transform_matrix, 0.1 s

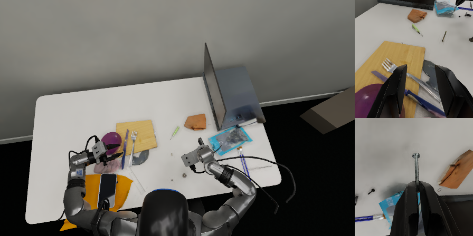R 297 -126 93, 31 0 -95, 84 47 27, 4. L 282 234 128, 42 -82 -39, -88 -47 3, 34. Camera 77 -13 1020, 38 0 -93, 3 -100 1
right matrix: -0.448 0.838 0.311 0.297 0.882 0.472 -0.001 -0.126 -0.148 0.274 -0.950 0.093; gripper: 0.004
left matrix: 0.207 -0.885 0.418 0.282 -0.328 -0.465 -0.822 0.234 0.922 0.033 -0.386 0.128; gripper: 0.034

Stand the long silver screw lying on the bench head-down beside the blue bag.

right matrix: -0.663 0.643 0.383 0.314 0.643 0.751 -0.147 -0.130 -0.383 0.149 -0.912 0.087; gripper: 0.000
left matrix: 0.180 -0.882 0.436 0.285 -0.324 -0.471 -0.820 0.235 0.929 0.006 -0.370 0.134; gripper: 0.035
